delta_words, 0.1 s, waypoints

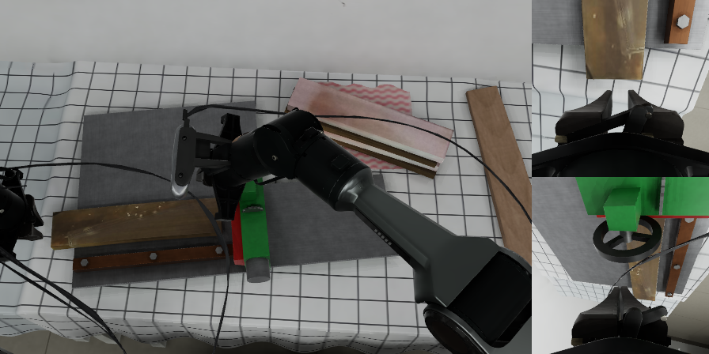R -105 694 335, -54 82 21, -5 22 -98, 0. L -400 811 297, 10 100 0, 12 -1 -99, 16. Camera 876, -2 90 43, 100 2 0

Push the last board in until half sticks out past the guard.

R left 35 down 8 away 7 tipaway 3 ccw 1 tipright 1 L up 1 near 1 tipaway 0
